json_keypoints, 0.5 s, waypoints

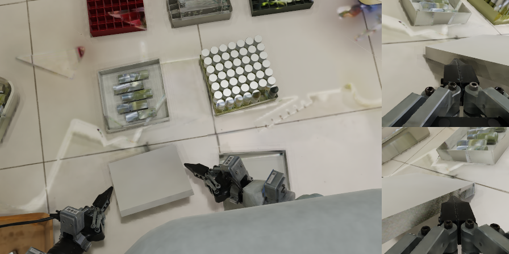R 255 22 55, 53 75 -41, 67 -66 -35, 0. L 226 198 56, 74 -54 -40, -43 -84 35, 0. Camera 103 37 1208, 20 -3 -98, -14 -99 0
{"right": {"points": [191.9, -67.6, 103.4, 248.4, 28.7, 58.3, 261.7, 15.6, 51.3]}, "left": {"points": [137.4, 263.3, 104.9, 221.4, 189.6, 59.9, 229.9, 206.4, 53.0]}}

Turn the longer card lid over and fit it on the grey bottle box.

{"right": {"points": [195.1, -61.3, 106.0, 221.5, 31.9, 34.4, 230.2, 18.2, 22.6]}, "left": {"points": [142.6, 258.5, 106.4, 196.7, 178.6, 34.4, 200.8, 194.4, 22.8]}}
